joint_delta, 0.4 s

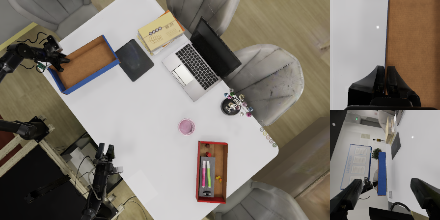R joints 42 84 -20 1 -57 84, 269 -39 158, 73 67 -14, -1 -19 -98, 85. L joints 31 106 -77 -23 55 47, 368 437 114, 41 -12 -90, -14 -99 7, 2. Camera 533 -142 1063, 6 7 -100, 77 -64 0

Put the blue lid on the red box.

R500500500500500500501 L407480513512480418498
